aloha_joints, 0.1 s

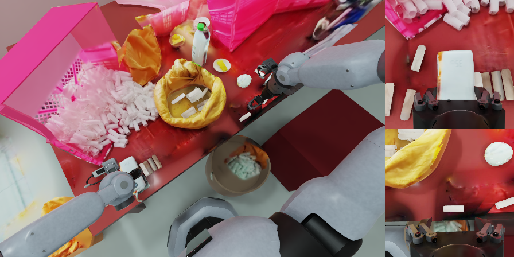R joints -81 -45 1 104 125 -29 -14, 356 -511 153, 17 0 -98, -1 -100 0, 84. L joints 139 56 -77 -113 -149 2 -52, 442 109 55, 33 -3 -94, -10 -100 0, 72. Camera 173 -32 907, 31 -23 -92, -59 -81 0
[2.425, 0.980, -1.352, -1.972, -2.602, 0.043, -0.903, 0.80, -1.420, -0.786, 0.022, 1.815, 2.173, -0.503, -0.246, 0.94]

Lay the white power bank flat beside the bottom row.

[2.395, 0.982, -1.418, -1.997, -2.646, 0.059, -0.955, 0.65, -1.420, -0.786, 0.022, 1.815, 2.173, -0.503, -0.246, 0.95]
